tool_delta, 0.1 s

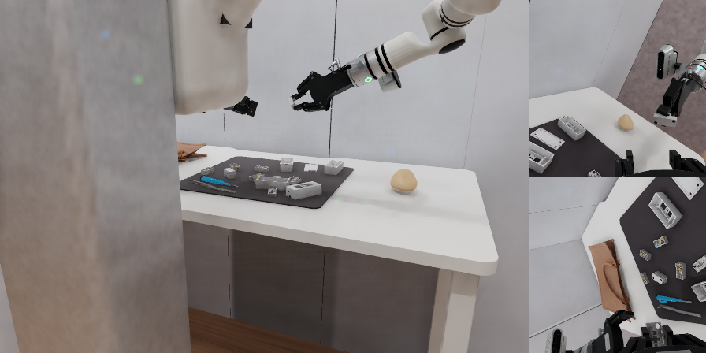R 75 82 891, -80 45 40, 26 86 -45, 20. L -33 98 918, 94 34 -3, 12 -39 -91, 48. Camera 295, 0 28 96, 100 0 0

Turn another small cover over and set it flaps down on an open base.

R487485497514494506488 L518524508488514501501
